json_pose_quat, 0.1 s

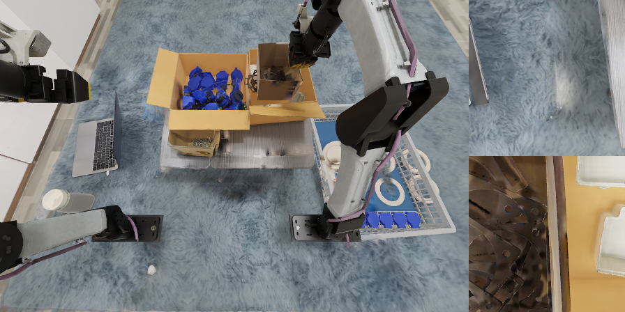R 451 -215 216, 25 12 -96, 6 -99 -11, 3. L 278 352 300, 47 -2 -88, -2 -100 2, 94. Camera -7 -36 618, 38 1 -93, 0 -100 -1
{"right": {"position": [0.451, -0.215, 0.216], "rotation": [0.060, -0.990, -0.021, -0.128], "gripper": 0.003}, "left": {"position": [0.278, 0.352, 0.300], "rotation": [0.009, 0.970, -0.006, 0.242], "gripper": 0.094}}

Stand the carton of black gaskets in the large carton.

{"right": {"position": [0.476, -0.210, 0.221], "rotation": [0.086, -0.983, -0.029, -0.162], "gripper": 0.001}}
